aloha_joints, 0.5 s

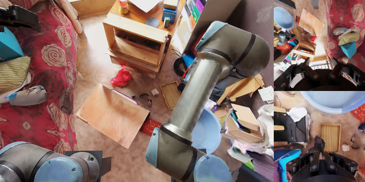R joints 61 -16 96 -171 -90 -46, 567 -389 176, 1 1 -100, -29 96 0, 9. L joints 73 -127 112 -103 -83 -15, 367 283 965, 48 -2 -88, 0 100 -2, 88. Camera 66 -4 1282, 37 -1 -93, -2 -100 0
[1.268, -2.225, 1.956, -1.801, -1.451, -0.262, 1.00, 1.056, -0.279, 1.680, -2.988, -1.572, -0.797, 0.10]

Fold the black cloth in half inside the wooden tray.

[1.268, -2.225, 1.956, -1.801, -1.451, -0.262, 1.00, 1.090, -0.225, 1.762, -3.118, -1.573, -0.762, 0.00]
